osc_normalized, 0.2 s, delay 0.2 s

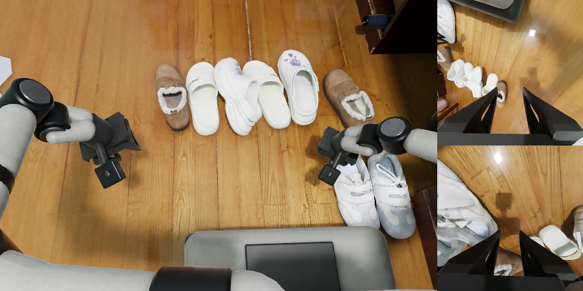R 398 -160 105, 11 9 -99, 50 86 14, 35. L 357 348 294, 0 -33 -94, -32 89 -31, 48. Camera 75 167 977, 39 -3 -92, -5 -100 1

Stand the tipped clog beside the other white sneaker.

[0.045, 0.121, 0.004, 0.002, 0.001, -0.229, 0.06, 0.000, 0.000, 0.000, 0.000, 0.000, 0.000, -0.07]
